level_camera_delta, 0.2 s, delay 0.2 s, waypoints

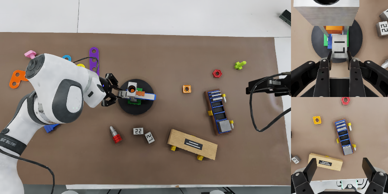R 367 433 84, -1 100 0, 100 1 -8, 88. L -106 641 117, 44 90 -3, -10 1 -99, 32. Camera 765, 2 99 16, 100 -2 0

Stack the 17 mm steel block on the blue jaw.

R500500500 L500519512499501502468
